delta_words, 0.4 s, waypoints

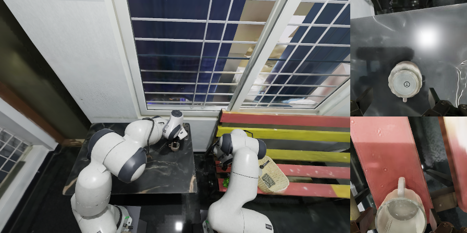R 489 1297 494, 0 100 0, -34 0 -94, 88. L 29 987 557, 0 100 1, -8 1 -100, 88. Camera 1081, 2 77 64, 100 -3 0

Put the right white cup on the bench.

R left 1 up 97 near 1 tipaway 0 L down 38 near 5 tipaway 0 open 1
